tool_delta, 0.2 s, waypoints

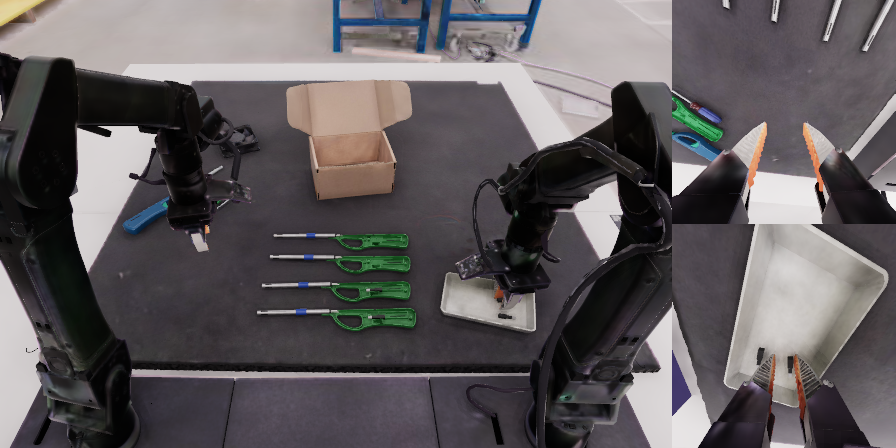R 282 600 453, 0 100 -3, -12 3 99, 22. L -233 525 530, 0 100 -1, 18 -1 -98, 40. Camera 623, 0 69 73, 100 1 0

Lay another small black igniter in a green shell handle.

R497506504498499503501 L500500500500500500501
